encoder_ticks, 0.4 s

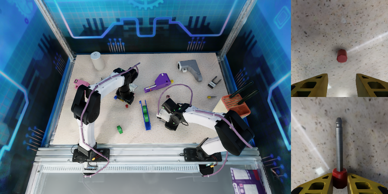R joints 42 81 37 -36 -4 -18, 173 -137 18, 9 17 -98, 87 -49 0, 15. L joints -31 113 87 -68 0 -2, 306 124 69, -6 4 -100, -49 -87 0, 33. Camera -164 -8 951, 49 1 -87, 0 -100 -2
2523,2968,2469,1642,2007,1842,15,1699,3338,3040,1278,2051,2031,33

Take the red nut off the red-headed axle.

2527,2975,2469,1629,2011,1851,0,1699,3338,3040,1278,2051,2031,33
